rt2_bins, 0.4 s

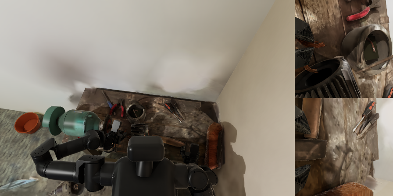R 248 -292 60, 71 -15 -69, -21 -98 -1, 64. L 348 176 61, 56 -23 -80, -38 -93 0, 12. Camera -141 -29 1297, 54 3 -84, 3 -100 -1

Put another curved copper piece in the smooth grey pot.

0 128 128 128 128 128 128 81 168 111 178 110 138 125 255
